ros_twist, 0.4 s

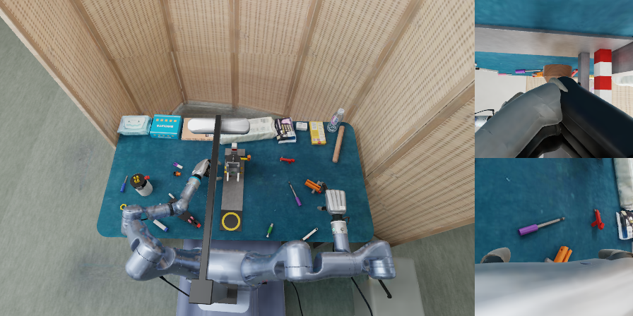R 325 -404 194, 45 40 -80, 87 0 49, 96, tips -13 75 142, -19 157 146, -29 85 92, -45 83 82, -60 78 70. L 470 70 93, 9 -90 -42, 99 11 -3, 71, tips 0 81 130, 14 140 146, 19 65 66, 34 65 59, 50 71 53. Camera -83 -48 1322, 46 2 -89, 5 -100 0

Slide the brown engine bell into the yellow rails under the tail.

right_twist: {linear: {x: 0.000, y: 0.000, z: 0.000}, angular: {x: 0.00, y: 0.00, z: 0.00}}
right_gripper: {position: 0.096}
right_thumb: {thumb_x: 0.000, thumb_y: 0.000, thumb_z: 0.000}
right_index: {index_x: 0.000, index_y: 0.000, index_z: 0.000}
right_middle: {middle_x: 0.000, middle_y: 0.000, middle_z: 0.000}
right_ring: {ring_x: 0.000, ring_y: 0.000, ring_z: 0.000}
right_little: {little_x: 0.000, little_y: 0.000, little_z: 0.000}
left_twist: {linear: {x: -0.031, y: 0.005, z: 0.013}, angular: {x: -0.66, y: 0.11, z: 0.11}}
left_gripper: {position: 0.090}
left_thumb: {thumb_x: 0.001, thumb_y: -0.014, thumb_z: 0.010}
left_index: {index_x: -0.003, index_y: 0.018, index_z: -0.001}
left_middle: {middle_x: 0.000, middle_y: 0.000, middle_z: 0.000}
left_ring: {ring_x: 0.000, ring_y: 0.000, ring_z: 0.000}
left_little: {little_x: 0.000, little_y: 0.000, little_z: 0.000}
